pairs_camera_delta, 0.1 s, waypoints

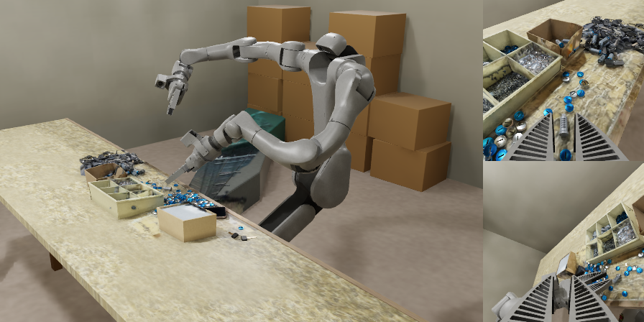R -280 -205 2074, -3 61 -79, -42 71 56, 23. L -271 69 1987, -73 56 40, 25 -33 91, 29. Camera 797, 0 -94 -34

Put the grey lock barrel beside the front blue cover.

R: position x=+0 y=+0 z=+0 rotation rx=+0.4 ry=+0.3 rz=+0.2 grip=+1 | L: position x=+1 y=+2 z=+0 rotation rx=+0.1 ry=+0.0 rz=-0.2 grip=+2
